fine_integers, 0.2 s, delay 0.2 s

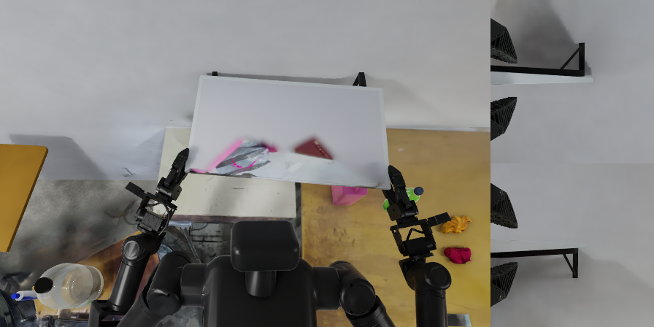R 365 -426 403, 98 21 3, 3 0 -100, 43. L 418 233 406, 92 -40 4, -4 0 100, 42. Camera -2 25 1338, 38 2 -92, 2 -100 -1
36505,-42568,40251,-12855,10295,-10720,4310,41800,23271,40619,13511,8712,9230,4222

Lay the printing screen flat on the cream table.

37265,-42399,40199,-12874,10294,-10710,4212,42532,23004,40483,13540,8724,9221,4154
